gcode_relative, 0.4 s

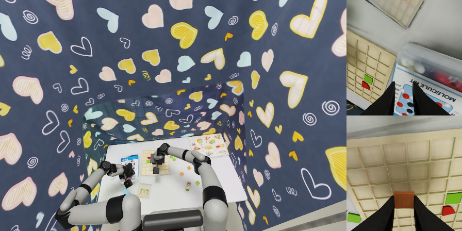R 461 84 46, 7 4 -100, 11 99 4, 23. L 381 259 79, 14 -35 -93, -29 88 -37, 21. Camera -87 -1 1164, 67 -4 -74, -8 -100 -1

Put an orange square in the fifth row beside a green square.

T1 G91 G1 X7.5 Y43.8 Z-5.7 A0.3 B-1.0 C2.7 S18.7
T2 G91 G1 X0.0 Y0.0 Z0.0 A0.0 B0.0 C0.0 S21.6
